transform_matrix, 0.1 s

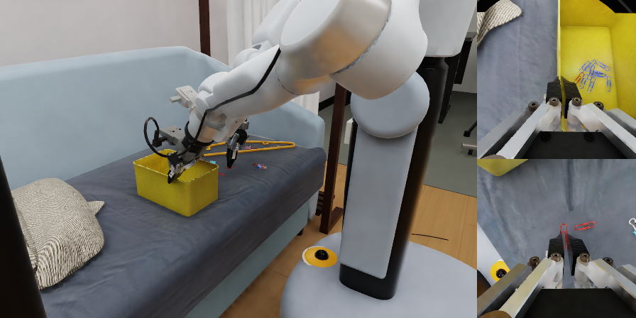R 424 72 46, 10 19 -98, 88 -48 0, 6. L 430 307 88, 59 -1 -81, -2 -100 0, 3. Camera -156 846 484, 53 -75 -40, -82 -58 0
right matrix: 0.465 0.879 0.104 0.424 0.859 -0.476 0.187 0.072 0.214 0.002 -0.977 0.046; gripper: 0.006
left matrix: 0.808 -0.024 0.589 0.430 -0.020 -1.000 -0.014 0.307 0.589 -0.001 -0.808 0.088; gripper: 0.003

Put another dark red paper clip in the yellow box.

right matrix: 0.474 0.871 0.131 0.427 0.843 -0.491 0.218 0.087 0.254 0.007 -0.967 0.073; gripper: 0.000
left matrix: 0.808 -0.023 0.589 0.431 -0.019 -1.000 -0.013 0.308 0.589 -0.001 -0.808 0.088; gripper: 0.000
